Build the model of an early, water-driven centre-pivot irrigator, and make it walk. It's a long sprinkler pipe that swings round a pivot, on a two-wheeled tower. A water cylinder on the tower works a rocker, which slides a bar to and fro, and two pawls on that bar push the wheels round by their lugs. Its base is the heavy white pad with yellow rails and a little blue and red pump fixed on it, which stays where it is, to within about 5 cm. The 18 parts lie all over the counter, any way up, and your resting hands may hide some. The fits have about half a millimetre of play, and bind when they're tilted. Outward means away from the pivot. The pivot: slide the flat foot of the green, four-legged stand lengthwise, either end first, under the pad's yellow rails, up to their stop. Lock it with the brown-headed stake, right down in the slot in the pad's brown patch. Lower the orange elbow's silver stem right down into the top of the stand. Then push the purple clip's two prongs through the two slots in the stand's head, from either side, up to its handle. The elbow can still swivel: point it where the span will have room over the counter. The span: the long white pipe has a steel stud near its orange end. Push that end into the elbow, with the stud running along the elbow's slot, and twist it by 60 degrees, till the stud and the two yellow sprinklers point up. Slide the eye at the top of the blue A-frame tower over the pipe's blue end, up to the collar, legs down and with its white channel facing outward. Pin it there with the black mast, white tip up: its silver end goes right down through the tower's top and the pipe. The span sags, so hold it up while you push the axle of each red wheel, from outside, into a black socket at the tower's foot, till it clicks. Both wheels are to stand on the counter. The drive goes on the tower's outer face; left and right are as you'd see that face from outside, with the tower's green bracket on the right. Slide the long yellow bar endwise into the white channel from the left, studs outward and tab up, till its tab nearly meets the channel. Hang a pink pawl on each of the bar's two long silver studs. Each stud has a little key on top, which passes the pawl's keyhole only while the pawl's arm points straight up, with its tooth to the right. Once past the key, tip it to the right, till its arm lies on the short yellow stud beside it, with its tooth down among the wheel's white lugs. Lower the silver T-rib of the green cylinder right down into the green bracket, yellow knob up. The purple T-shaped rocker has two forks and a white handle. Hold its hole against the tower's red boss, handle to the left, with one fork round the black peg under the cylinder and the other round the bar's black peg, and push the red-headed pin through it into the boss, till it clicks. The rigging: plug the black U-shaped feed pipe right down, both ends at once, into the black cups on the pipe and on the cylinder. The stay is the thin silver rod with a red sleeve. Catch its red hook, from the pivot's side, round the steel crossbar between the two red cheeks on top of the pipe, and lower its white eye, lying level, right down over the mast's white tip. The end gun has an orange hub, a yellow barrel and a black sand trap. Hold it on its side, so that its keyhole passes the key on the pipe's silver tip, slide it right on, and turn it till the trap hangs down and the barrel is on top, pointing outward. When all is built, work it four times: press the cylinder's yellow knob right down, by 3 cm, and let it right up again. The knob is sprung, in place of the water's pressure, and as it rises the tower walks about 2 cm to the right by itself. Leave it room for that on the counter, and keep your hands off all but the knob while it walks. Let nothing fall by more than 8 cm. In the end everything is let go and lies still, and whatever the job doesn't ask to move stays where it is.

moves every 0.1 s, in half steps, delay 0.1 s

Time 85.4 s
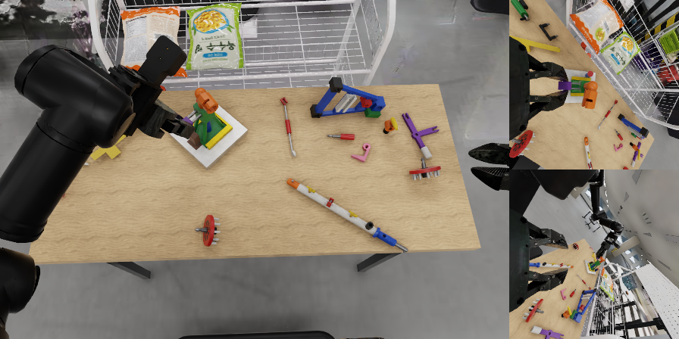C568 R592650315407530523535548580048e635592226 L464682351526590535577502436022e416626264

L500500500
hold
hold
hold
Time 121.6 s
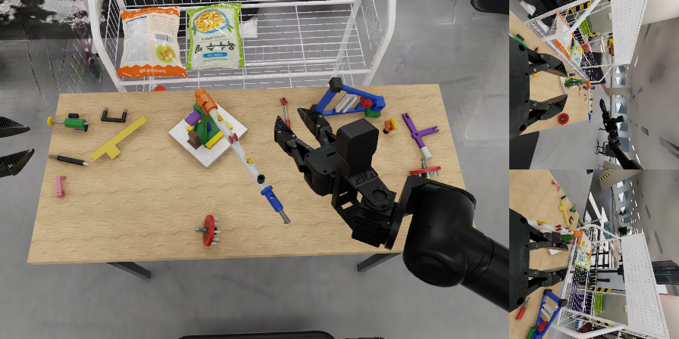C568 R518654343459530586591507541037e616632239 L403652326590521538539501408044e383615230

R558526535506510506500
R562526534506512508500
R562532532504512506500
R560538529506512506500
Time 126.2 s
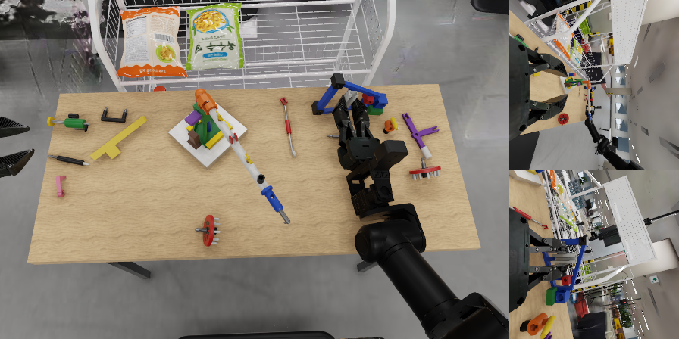C568 R556693377489501599596526510022e581654241 L403652326590521538539501408044e383615230

R492490498
R494504496
R496504498
hold
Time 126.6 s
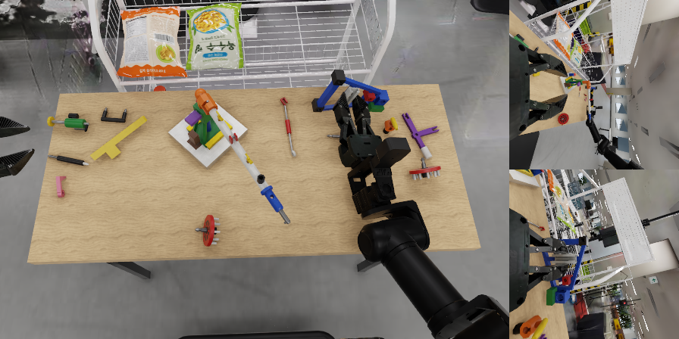C568 R556690377489501599596526511022e584654240 L403652326590521538539501408044e383615230

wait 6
R500468498505498490490
R500434498509496478490
R489432475514494473490
R471454448514492471490
R474486457505494480490
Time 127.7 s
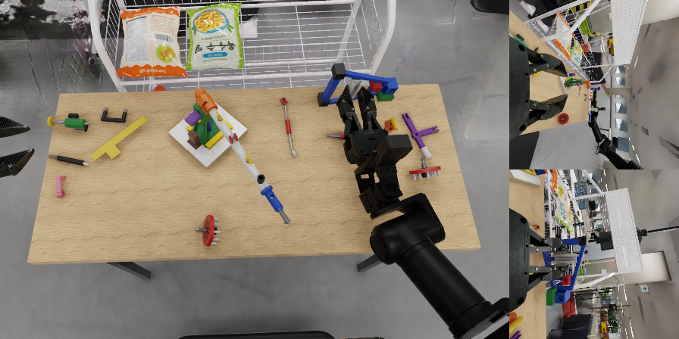C568 R555679374486496599599508514022e592652237 L403652326590521538539501408044e383615230

R478496459507496482490
R475498445511496475490
R479510449507496480490
R479506451507496478490
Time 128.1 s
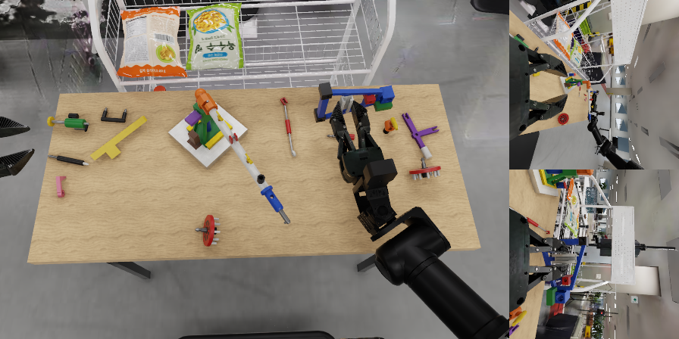C568 R550679364482493598598491517022e597651232 L403652326590521538539501408044e383615230

R475500443512494473490
R479508451507494480490
R479508451507496480490e512500471
R475504443510496472490e516496467
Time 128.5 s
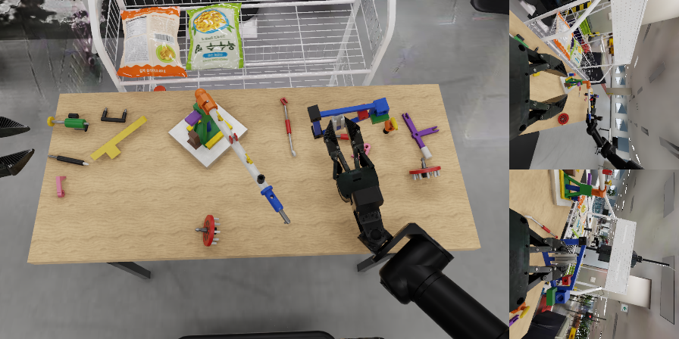C568 R545680353477490597595474519022e601650228 L403652326590521538539501408044e383615230

R483506453507498480490
R483502453507496480490
R475504441509496474490
R481506451507496480490
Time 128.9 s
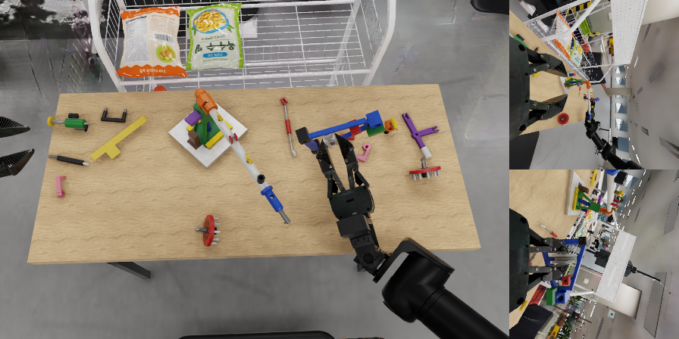C568 R541680344474488596589459519022e604649223 L403652326590521538539501408044e383615230

R477504451507496480490
R477500443512496473490
R477504449507496480490
R481504451507496480490
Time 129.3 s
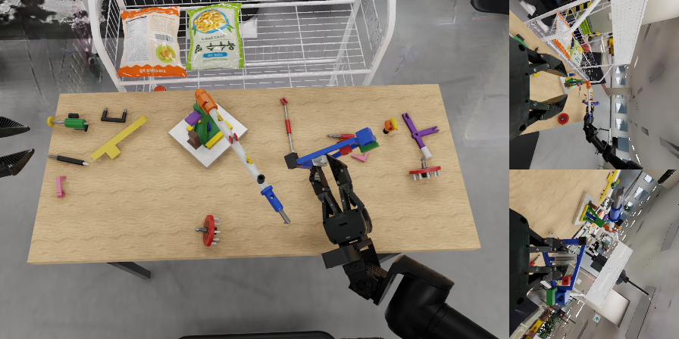C568 R536682332468487594578441518022e608646218 L403652326590521538539501408044e383615230

R477504441510494472490
R481506451507496480490
R483504449507496480490
R481506439512496473490
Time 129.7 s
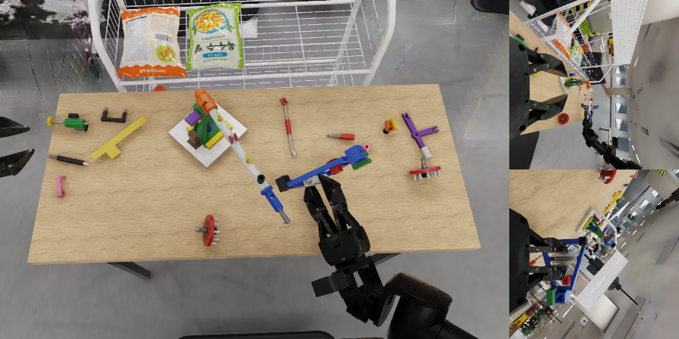C568 R532683321463487592567427516022e610644214 L403652326590521538539501408044e383615230

R485508449507496480490e508494472
R485508449507496480490
R489506441512498473490
R489508449507498480490
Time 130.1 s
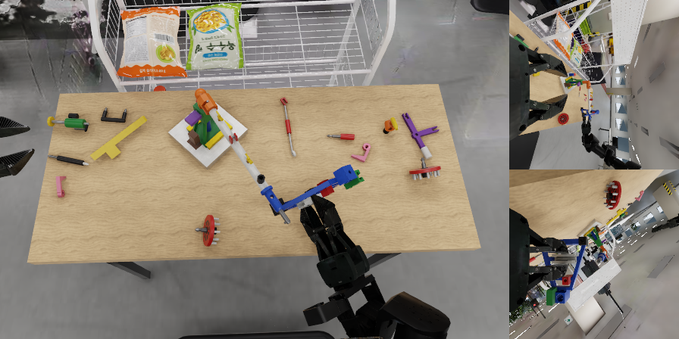C568 R528684310458487590552415512022e612643210 L403652326590521538539501408044e383615230

R489510449507496480490
R489510439509496474490
R491512447505496480490
R489512447507496480490
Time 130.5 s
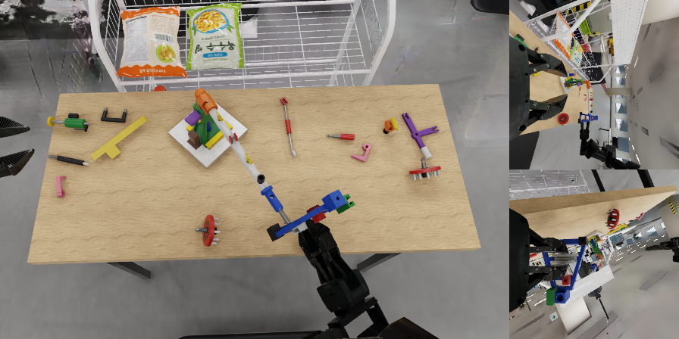C568 R526687299453489588537407509022e614641205 L403652326590521538539501408044e383615230

R491514439512496473490
R491516445507496480490
R488520463507496480490
R484524471509496478490
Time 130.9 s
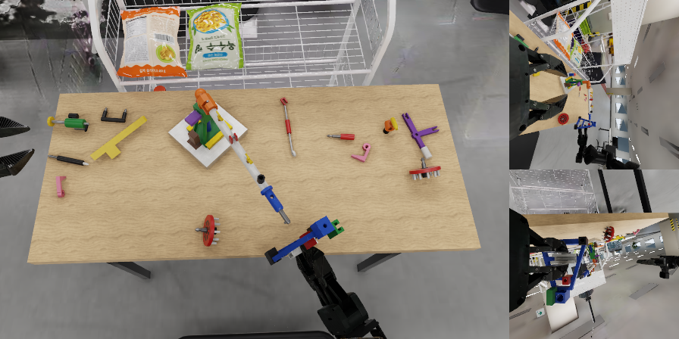C568 R524689288449491586521402503022e614640202 L403652326590521538539501408044e383615230

R484528471505498480490
R491520481503500486490
R492510500502500494490
R489508513502498496490
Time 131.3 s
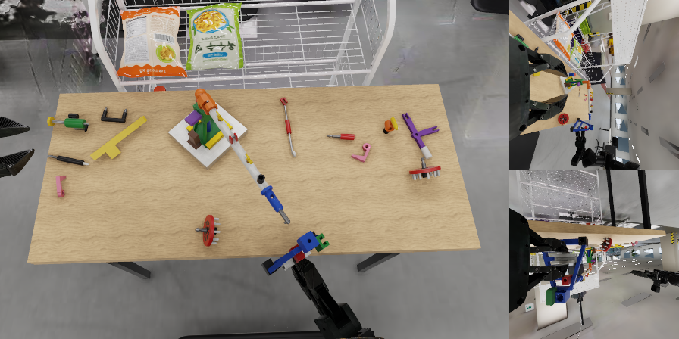C568 R521693284447494585510400500022e612641200 L403652326590521538539501408044e383615230

R491504518504498494490
R491502516
R493502514502500496490
R493502514
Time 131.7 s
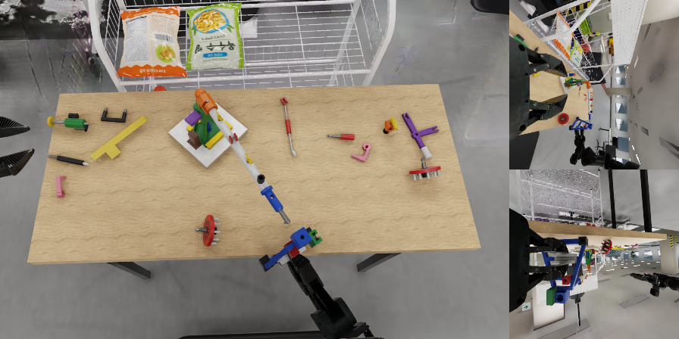C568 R519695286446495584507400499022e611643201 L403652326590521538539501408044e383615230

R493502514502500496490
R493502512
R498498508
hold
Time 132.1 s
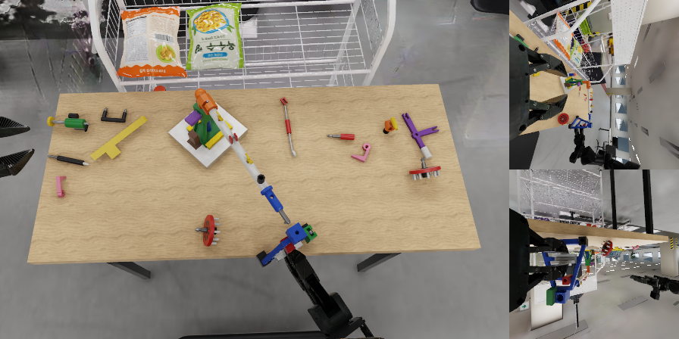C568 R517696289446496584505400498022e609645203 L403652326590521538539501408044e383615230

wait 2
R502498506504500498490
R501500510
R499500510
R495498510
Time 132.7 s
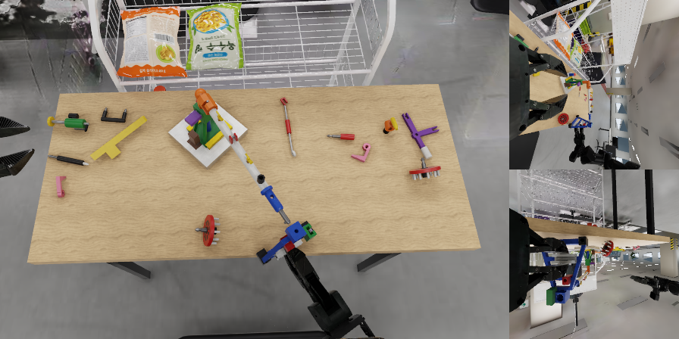C568 R517696290446495584504400497022e609645203 L403652326590521538539501408044e383615230

R495500510
R496500508
R496500508
R496498508
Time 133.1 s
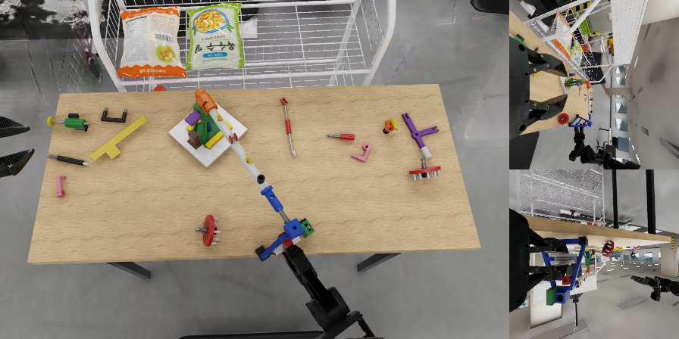C568 R516696291446495584504400496022e608646204 L403652326590521538539501408044e383615230

R496498508
R496498506
R496498508
R495498510
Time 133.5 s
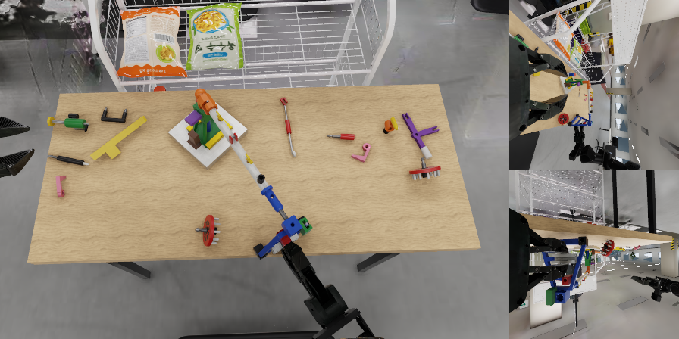C568 R515696293446495584504400497022e607646204 L403652326590521538539501408044e383615230

R493498512
R493498512
R493498512
R493498514
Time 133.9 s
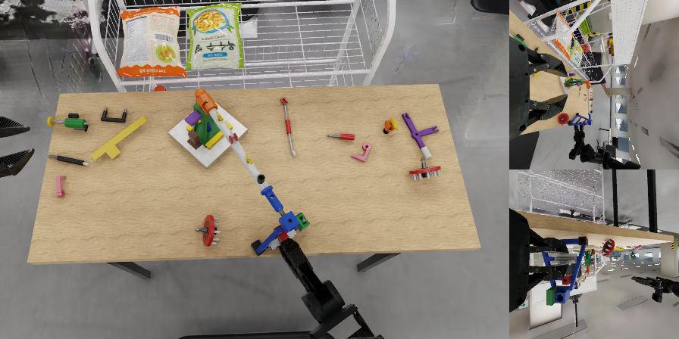C568 R514696295446495584504400497022e607647205 L403652326590521538539501408044e383615230

R495498510
R496498508
R495498510
R495498510
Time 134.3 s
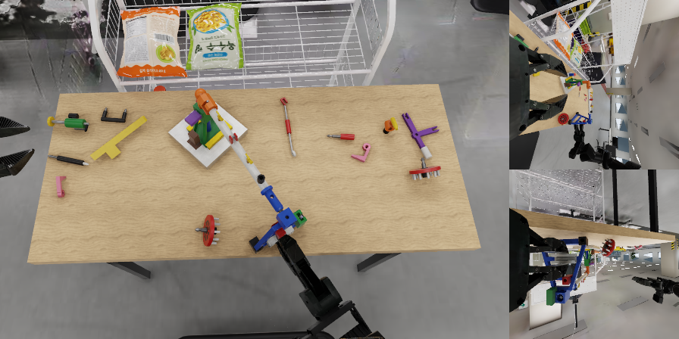C568 R513696296446495584504400497022e606648206 L403652326590521538539501408044e383615230

R496498508
R496498508
R496498508
R496498508
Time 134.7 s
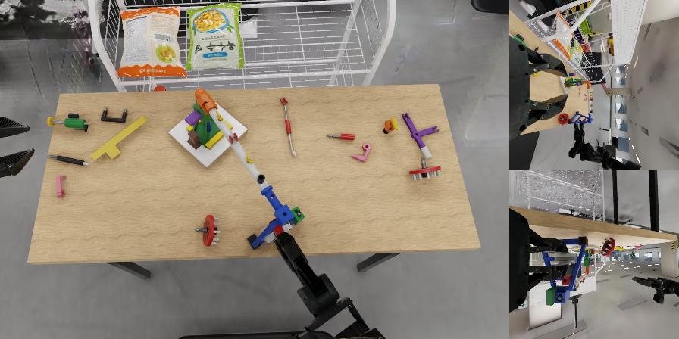C568 R512695298446495584504400497022e605648207 L403652326590521538539501408044e383615230

R496498508
R495498510
R495498510
R495498512
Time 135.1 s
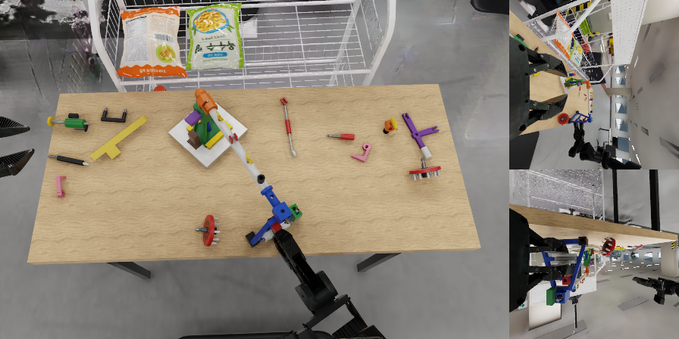C568 R511695299446495584504400497022e604649207 L403652326590521538539501408044e383615230

R493498512
R493498514
R493498514
R495498510
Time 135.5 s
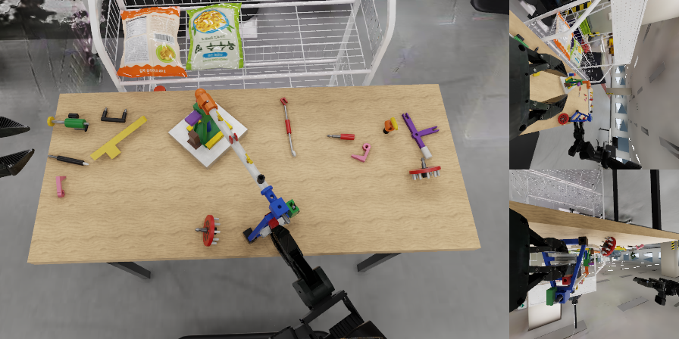C568 R510695301446495584504400497022e603650208 L403652326590521538539501408044e383615230

R495498510
R493498512
R495498512
R495498512
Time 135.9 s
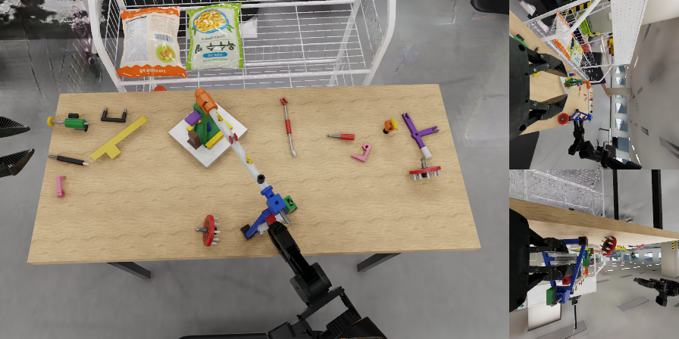C568 R508695303446495584504400497022e602651210 L403652326590521538539501408044e383615230

R493498514
R493498514
R495498510
R498498508
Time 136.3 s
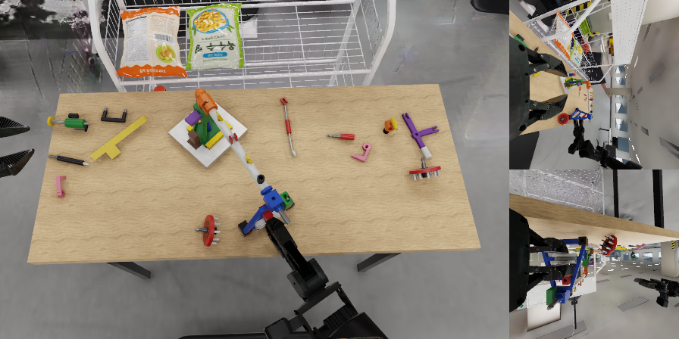C568 R507695305446495584504400496022e601651211 L403652326590521538539501408044e383615230

R498498508
R497498510
R497498510
R498498508
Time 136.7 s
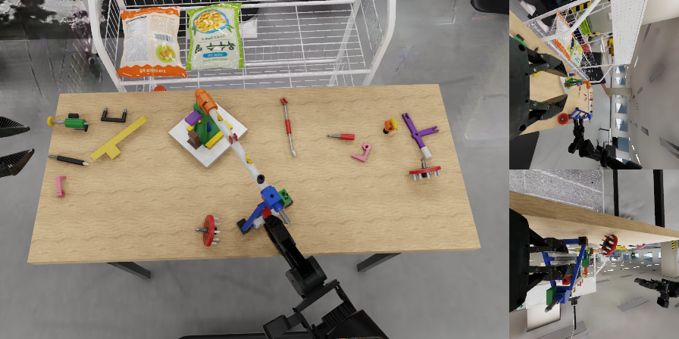C568 R506695306446495584504400496022e600652211 L403652326590521538539501408044e383615230

R500500506
R500500500
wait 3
R500500500500500500524
R500500500500500500525
R500500500500500500521
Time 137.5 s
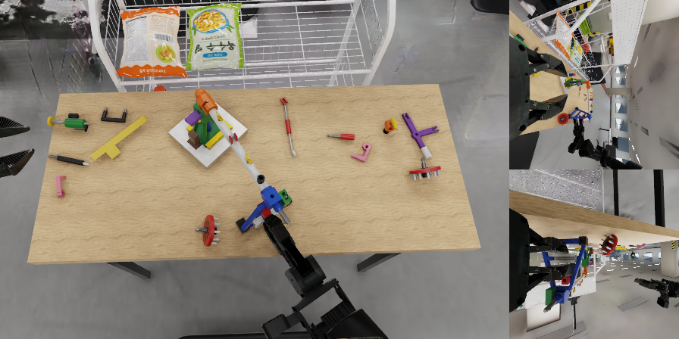C568 R506695306446495584504400496024e600652211 L403652326590521538539501408044e383615230

R500500500500500500509
hold
hold
hold
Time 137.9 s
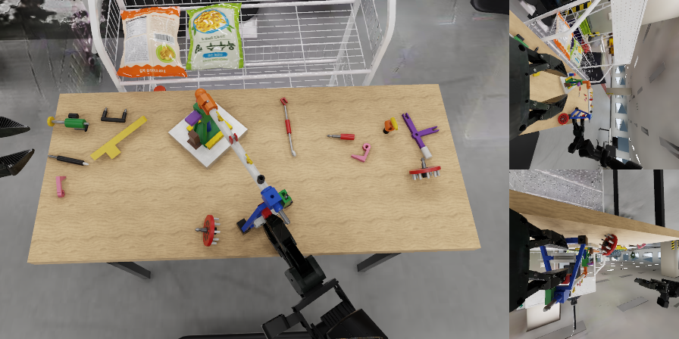C568 R506695306446495584504400496045e600652211 L403652326590521538539501408044e383615230

hold
R509500488 L500516504497502516486
R515502477 L501530510496506532486
R524498465496502500500 L503528512496510536489
R528490460494504502500 L503528512496510536500
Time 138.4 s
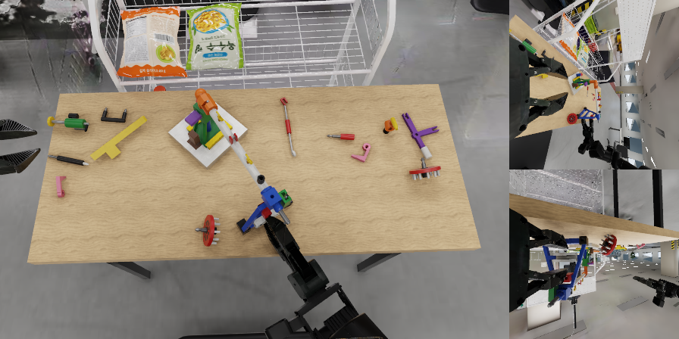C568 R508695303446495584504400497045e602651210 L403657327587536534535505407033e383613231

R537474482484510507500 L501526514498508536500
R548460507471516508500 L501526512498508536500
R529462512484510507500 L504514506497506520500
R529486520486508507500 L504512506497506518500
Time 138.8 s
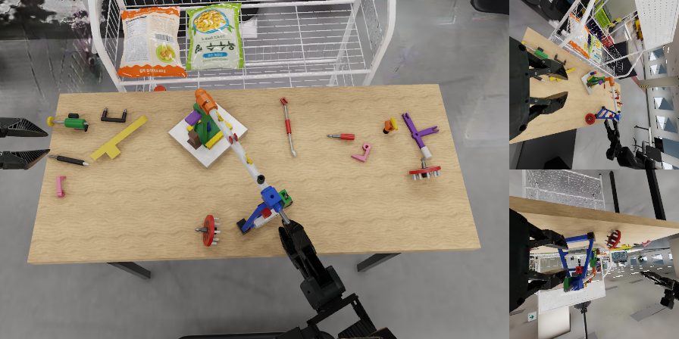C568 R516690301452504588508401509045e609645205 L404663330577557528528510404030e382610233

R548510535478514507500 L502526508497506526500
R546502537484512507500 L508516508499506522500
R542506536482512507500 L504518506499506522500
R548514541476514507500 L500522508496506528500
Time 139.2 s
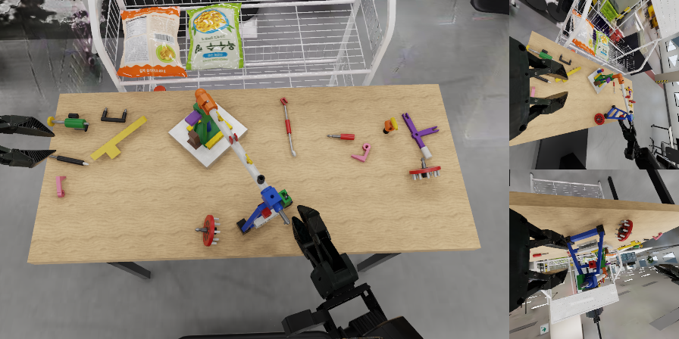C568 R524690308459515590514403522045e612643206 L404667331568570524522512403030e382608235

R542508536482512507500 L504518508497506522500
R544508537482512507500 L508516508499508522500
R550516541476514507500 L504526508496508528500
R544508539482512505500 L508516508497506522500
